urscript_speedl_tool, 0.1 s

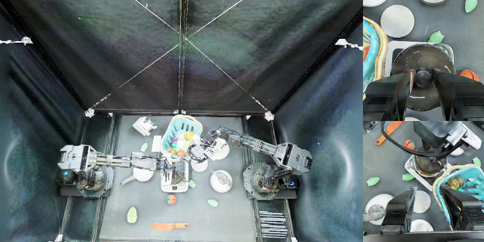R 84 1033 282, -50 78 -36, -67 -8 74, 42. L -9 1123 229, 48 88 1, 4 0 -100, 24. Camera 1255, 2 90 43, 100 -2 0

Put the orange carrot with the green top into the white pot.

speedl(in_tool([0.000, 0.000, 0.000, 0.00, 0.00, 0.00]), a=5) # right
rq_move(91) # right
speedl(in_tool([0.008, -0.010, 0.021, 0.00, 0.00, 0.00]), a=5) # left
rq_move(202) # left
